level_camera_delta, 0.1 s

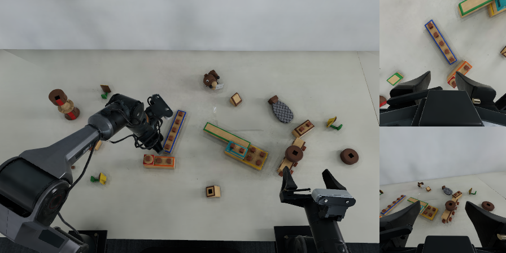R 296 671 174, 0 29 96, 99 13 -4, 99. L -116 748 310, 12 99 11, 59 2 -81, 55. Camera 849, 0 91 42, 100 0 0

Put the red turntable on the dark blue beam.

L479490465498548496501
